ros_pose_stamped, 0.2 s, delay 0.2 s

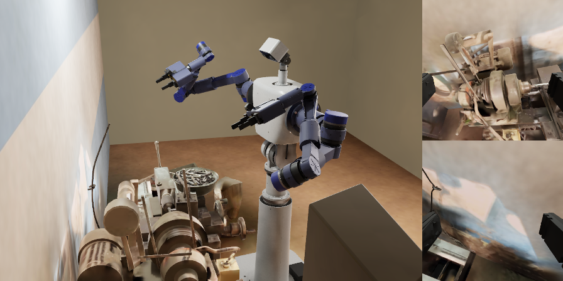R 461 -396 517, 91 1 -42, 14 -95 27, 69. L 384 399 533, 92 0 -38, -12 -95 -29, 82. Camera 947 1680 990, -32 -88 -34, -94 34 0
right_pose: {position: {x: 0.4607, y: -0.3959, z: 0.5175}, orientation: {x: 0.832, y: 0.133, z: 0.533, w: 0.079}}
right_gripper: {position: 0.0688}
left_pose: {position: {x: 0.3838, y: 0.3992, z: 0.5328}, orientation: {x: -0.821, y: 0.130, z: -0.549, w: 0.088}}
left_gripper: {position: 0.0818}

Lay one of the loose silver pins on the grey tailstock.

right_pose: {position: {x: 0.4640, y: -0.3027, z: 0.4881}, orientation: {x: 0.810, y: 0.317, z: 0.489, w: 0.068}}
right_gripper: {position: 0.0197}
left_pose: {position: {x: 0.3840, y: 0.3990, z: 0.5326}, orientation: {x: -0.821, y: 0.130, z: -0.549, w: 0.087}}
